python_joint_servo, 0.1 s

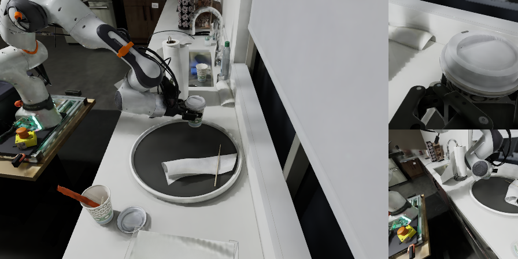R joints -16 33 8 -105 108 142 40, 765 -22 126, 76 50 -42, 56 -83 2, 77. Camera 865 -895 755, -10 76 -64, 99 13 0
arm.servo_j([-0.286, 0.569, 0.141, -1.838, 1.884, 2.472, 0.694])
arm.gripper.move(0.077)

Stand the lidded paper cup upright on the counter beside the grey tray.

arm.servo_j([-0.285, 0.471, 0.143, -1.897, 1.805, 2.486, 0.808])
arm.gripper.move(0.076)
